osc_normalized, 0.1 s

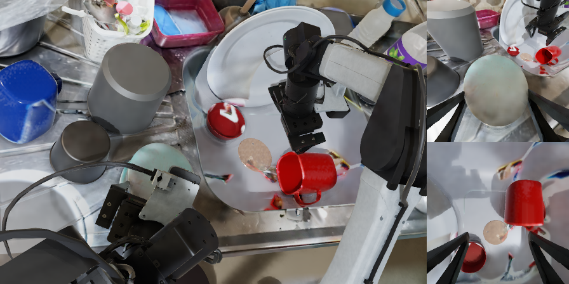R 409 -388 -22, -5 -43 -90, -100 -3 7, 97. L 245 -47 45, 75 -41 -52, -45 -89 5, 98. Camera 2 203 695, 42 -45 -79, -21 -89 40

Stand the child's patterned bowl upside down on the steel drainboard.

[0.000, 0.000, 0.000, 0.000, 0.000, 0.000, -0.99, -0.005, 0.008, -0.030, 0.016, 0.005, -0.002, -0.16]
